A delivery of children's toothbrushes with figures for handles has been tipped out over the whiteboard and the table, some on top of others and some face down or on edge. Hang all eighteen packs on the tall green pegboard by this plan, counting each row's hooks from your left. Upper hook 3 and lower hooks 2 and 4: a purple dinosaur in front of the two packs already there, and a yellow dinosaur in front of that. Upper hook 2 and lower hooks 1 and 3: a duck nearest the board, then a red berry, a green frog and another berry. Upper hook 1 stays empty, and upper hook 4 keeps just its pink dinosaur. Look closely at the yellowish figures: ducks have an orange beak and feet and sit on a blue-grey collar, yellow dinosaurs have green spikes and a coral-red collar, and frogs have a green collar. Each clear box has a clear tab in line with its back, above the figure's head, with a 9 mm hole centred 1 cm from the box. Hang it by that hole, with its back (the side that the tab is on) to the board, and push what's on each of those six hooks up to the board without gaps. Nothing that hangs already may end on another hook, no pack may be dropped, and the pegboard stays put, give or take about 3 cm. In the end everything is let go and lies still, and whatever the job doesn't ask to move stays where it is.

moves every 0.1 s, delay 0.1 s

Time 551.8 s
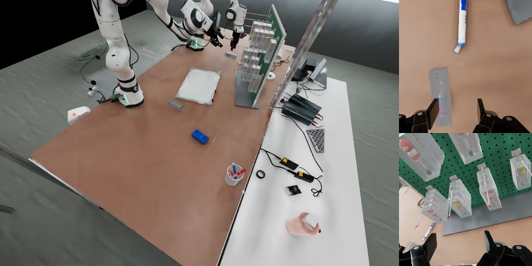C553 R548629552577563514485539409072e408551493 L596692665498600496442496418058e525548718

R493507497 L525514512504496498500
R498504499 L523513510504497498500
R502502501 L523512508504497498500
R504501501 L523512508503497498500
R504500501 L523512508503497498500
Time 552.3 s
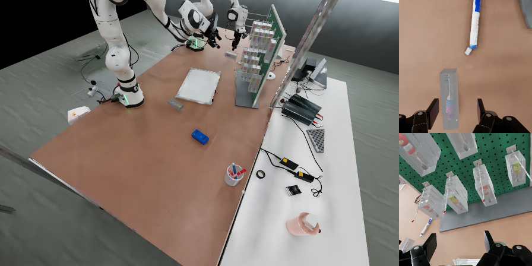C553 R545631550576564513484538409072e405550493 L600694668498600497446496416058e526549715

R504500501 L522512509504498497500
R504500502 L520511508504499497500
R504500502 L518510505504499497500
R504500502 L516510504503499497500
R504500502 L516509504503499497500
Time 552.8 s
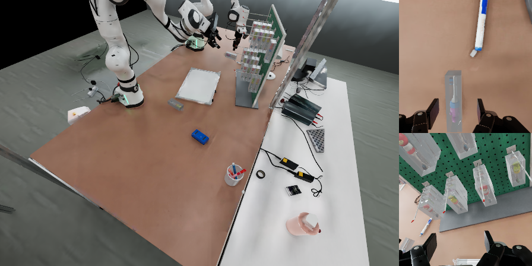C553 R545631550576564513485538409072e405550493 L602694669498600497447497415058e528549713

R504500502 L515509504503499497500
R504500502 L515509504503499497500
R504501502 L512509504503500498500
R503501501 L508509503503500499500
R502502501 L504507502
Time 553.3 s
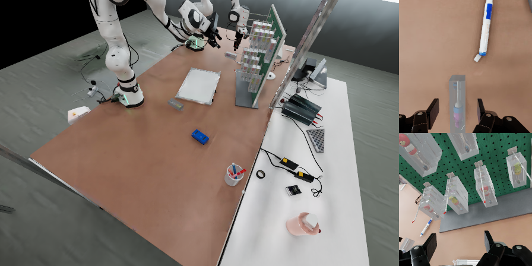C553 R545631550576563514485537408072e405550493 L605696670500600498447499415058e529550711

L502503500
L499500499
L497498497
L496497497
L496497497
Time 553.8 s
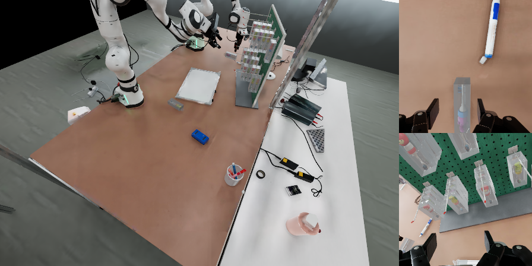C553 R546631551576564514485537408072e406550493 L606697671501600501447501415058e530550708

L496497498
L497497498
L497497499
L497497499
L497497499
L497497499
L497497500
L497498500
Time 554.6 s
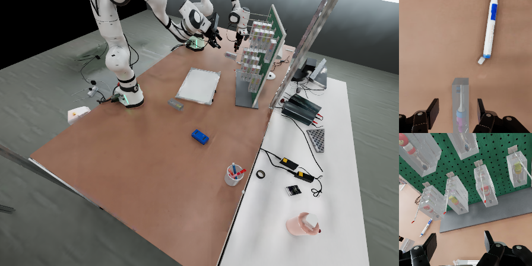C553 R546631551576564514485538409072e406550493 L606697670501600500447501415058e530550708

L497499501
L496501502
L497501502
L498501502
hold
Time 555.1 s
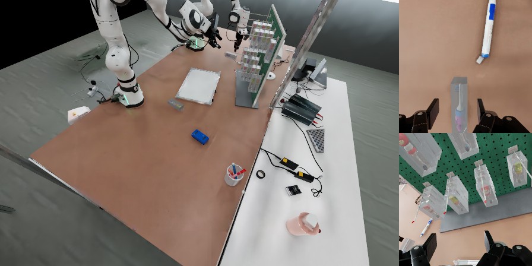C553 R546631551576563514485538409072e406550493 L606697670500600500447500415058e530550709

hold
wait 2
L502513501
L504524500
L505531501
L508536502503500499500
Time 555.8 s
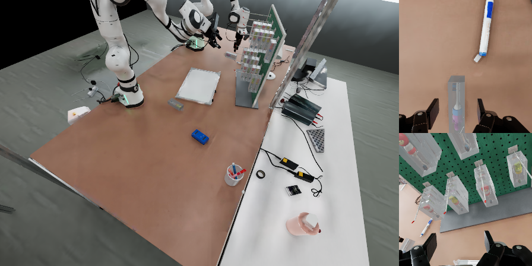C553 R546631551576563514485538409072e406550493 L604698669498600497448496415058e530550708

L510538504505501498500
L511535504505501498500
L512531504505501498500
L513526503504500498500
L514523502503500498500
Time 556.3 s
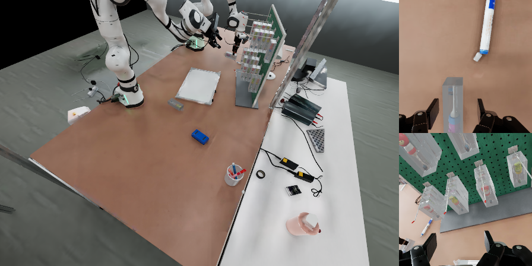C553 R546631551576563514485538409072e406550493 L603706670498600497448497415058e533553700

L514520502503501498500
L513520502503501498500
L513520502504501498500
L512521502504500498500
L512519502504500498500
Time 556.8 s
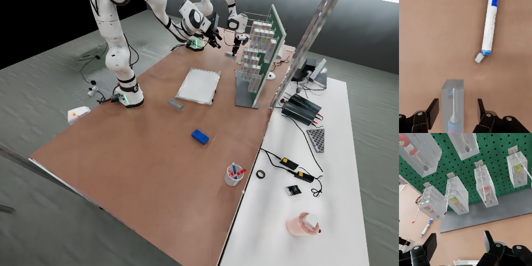C553 R546631551576563514485538409072e406550493 L603709670498600497448497415058e535554697

L512517502503501498500
L512515502503501498500
L512513502503501498500
L512513502503500498500
L512513502503500498500
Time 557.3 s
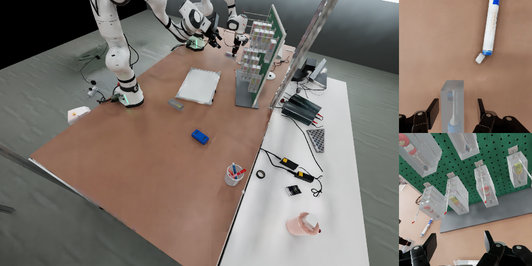C553 R546631551576563514485538409072e406550493 L604710670499600497448497415058e536555696

L510513502503500499500
L506512503503501500500
L503509503502501500460
L501505502501500500460
L499501501500500500460
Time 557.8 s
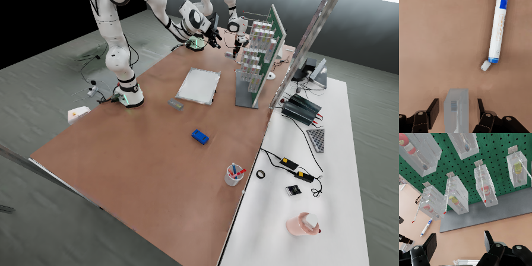C553 R546631551576563514485538409072e406550493 L607714670500600500447500415049e538558692

L498497500500500500460
L498496500499500500471
L498496500499500500473
L498496500499500500473
L498496500499500500473
L498496500
L498496500
L498496500
L498497500
L497497500
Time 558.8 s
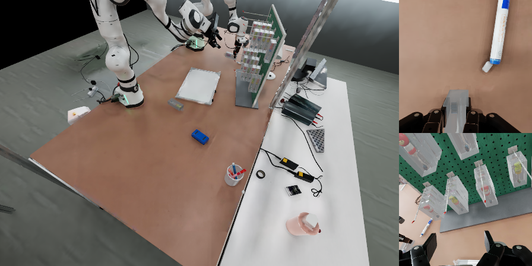C553 R546631551576563514485538409072e406550493 L607714670500600500447500415027e539558691

L497498501
L496498501
L497499501
L498500501
hold
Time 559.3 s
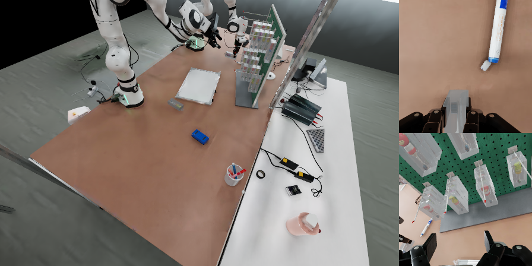C553 R546631551576563514485538409072e406550493 L606713670500600500447500415027e538557692

hold
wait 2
R496508512500501500506 L501490500
R492517524500501500506 L501480500
R490523532500501500505 L501471500
R496530537 L493471493498495502490
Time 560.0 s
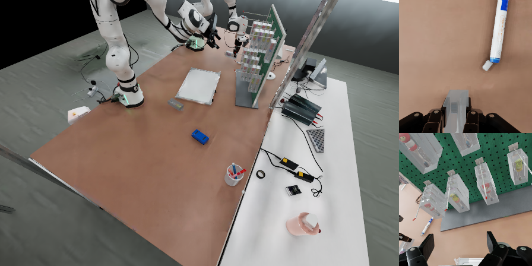C553 R543633554577563513485538409079e406550493 L607711671501600500447500415027e537556694

R504535539 L487474486495490504490
R511538541499501501500 L483480482494487505490
R517538544 L479484477493484506490
R519537547500499501500 L477487472492482507490
R519534545 L477489470493483507490
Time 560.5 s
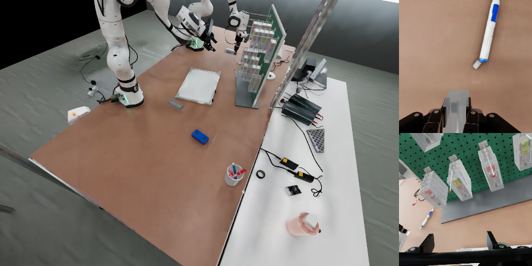C553 R539644565576564511483537409078e411552497 L605703667497600493457492410027e533552702

R518524533 L474488464492482509490
R516515522 L472487460491480511490
R515507514 L478489467493484510490
R513503509 L478488465494483511490
R511502508 L477487462493482512490
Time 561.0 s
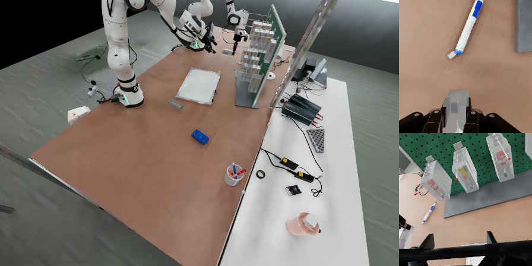C553 R542651573575565512483537409078e419556500 L596700656490598481477479405027e530551704

R510503508 L482489466495485510490
R509504508 L482488462495484512490
R507505506 L481487458494482514490
R504504504 L486489465496485511490
R502502501 L485488463496484512490
